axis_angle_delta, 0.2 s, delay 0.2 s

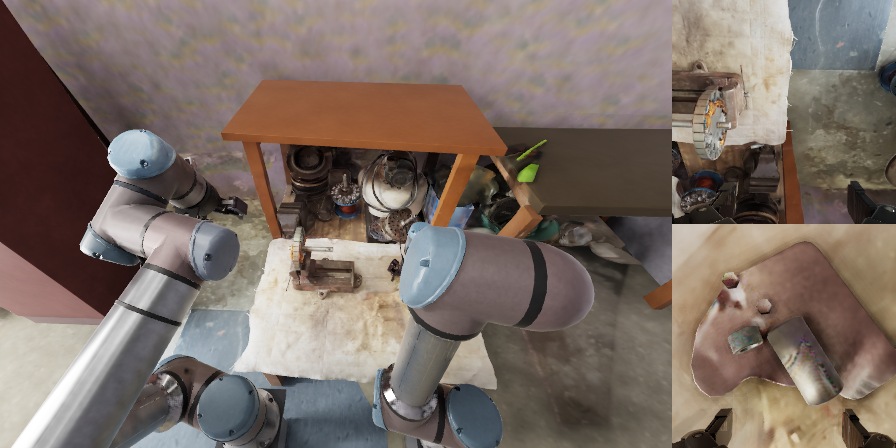R 430 -211 6, 0 1 -100, -64 -77 -1, 88. L 372 330 422, 49 2 -87, -3 100 1, 87. Camera -114 20 895, 70 3 -71, 4 -100 -1

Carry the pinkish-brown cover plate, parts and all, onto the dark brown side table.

right position: 2.0 3.5 1.9; rotation: 0.03 0.03 -1.00 22.5; gripper: 4.4
left gripper: 8.8
